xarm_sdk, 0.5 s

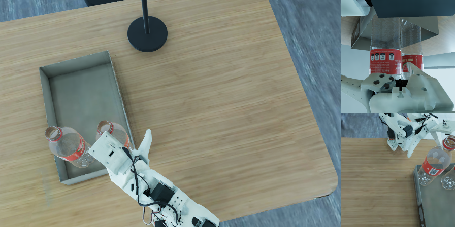R 128 94 159, 66 53 -52, -62 79 2, 98. Camera -19 18 810, 30 -9 -95, -25 -97 1
arm.set_servo_cartesian([128.4, 94.1, 159.4, 178.3, 58.4, -143.3])
arm.set_gripper_position(730)

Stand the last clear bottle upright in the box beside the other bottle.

arm.set_servo_cartesian([125.3, 90.9, 177.6, 177.9, 57.5, -143.8])
arm.set_gripper_position(740)
